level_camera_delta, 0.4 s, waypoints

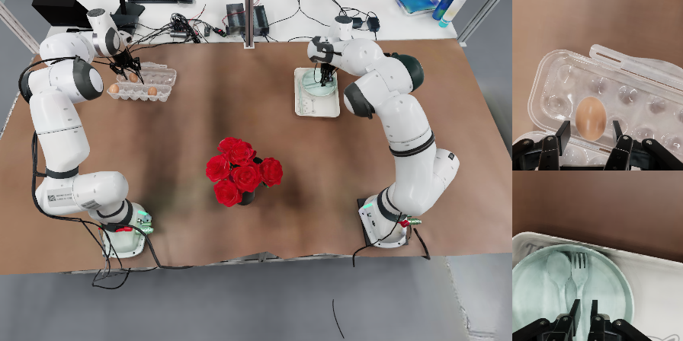R 352 1112 981, 0 100 -3, 15 -3 -99, 18. L -615 1111 1013, 2 100 0, 96 -1 28, 55. Camera 1160, 1 91 40, 100 -1 0

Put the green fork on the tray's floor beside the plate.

R500521511502501500500 L497519505500498501499
